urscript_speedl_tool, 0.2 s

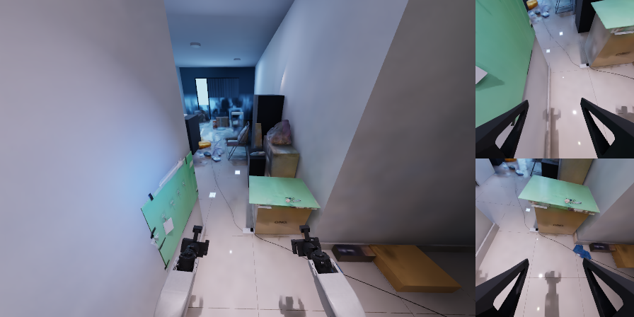R 348 732 451, 8 59 81, 99 -13 -1, 89. L -226 748 454, -9 62 78, 99 16 -2, 89. Base. Head 0 27. Camera 963, 0 45 89, 100 0 0

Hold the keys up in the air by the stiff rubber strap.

speedl(in_tool([0.000, 0.000, 0.000, 0.00, 0.00, 0.00]), a=5) # right
rq_move(2) # right
speedl(in_tool([0.000, 0.000, 0.000, 0.00, 0.00, 0.00]), a=5) # left
rq_move(2) # left
set_base([0.042, -0.025, 0.00])
set_head([0.00, 0.00])
